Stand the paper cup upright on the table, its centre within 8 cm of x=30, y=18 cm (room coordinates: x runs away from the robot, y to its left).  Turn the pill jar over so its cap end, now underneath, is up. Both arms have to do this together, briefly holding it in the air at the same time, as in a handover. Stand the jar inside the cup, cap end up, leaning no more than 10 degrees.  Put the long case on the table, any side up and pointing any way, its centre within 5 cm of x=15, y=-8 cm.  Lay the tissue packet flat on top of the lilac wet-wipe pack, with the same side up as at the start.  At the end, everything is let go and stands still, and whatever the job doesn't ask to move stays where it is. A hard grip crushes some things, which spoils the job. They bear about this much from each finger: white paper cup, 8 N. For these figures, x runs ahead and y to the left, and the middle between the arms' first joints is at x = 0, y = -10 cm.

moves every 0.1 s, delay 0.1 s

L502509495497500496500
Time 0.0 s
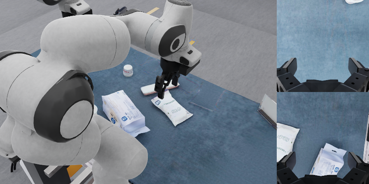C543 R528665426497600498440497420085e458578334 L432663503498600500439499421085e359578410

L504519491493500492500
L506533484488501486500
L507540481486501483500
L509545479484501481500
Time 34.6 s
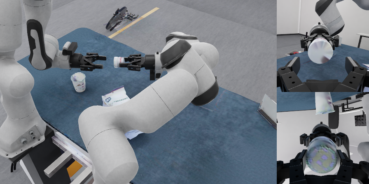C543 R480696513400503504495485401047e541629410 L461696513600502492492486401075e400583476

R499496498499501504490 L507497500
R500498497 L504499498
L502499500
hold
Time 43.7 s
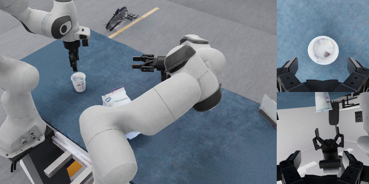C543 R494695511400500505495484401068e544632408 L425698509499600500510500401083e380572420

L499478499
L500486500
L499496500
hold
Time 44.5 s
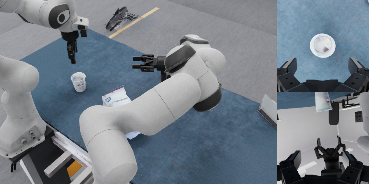C543 R494695511400500505495484401068e544632408 L425688509499600499511499401085e377574412

hold
hold
hold
hold
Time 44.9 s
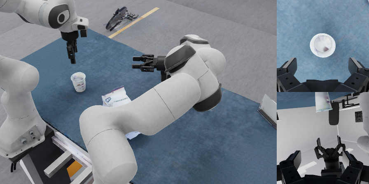C543 R494695511400500505495484401068e544632408 L424688509499600499511499401085e376574412

hold
hold
hold
hold
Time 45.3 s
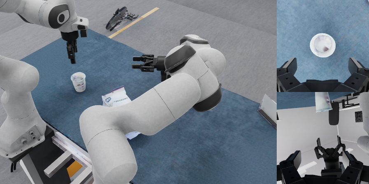C543 R494695511400500505495484401068e544632408 L424688509499600499511499401085e376574412

done
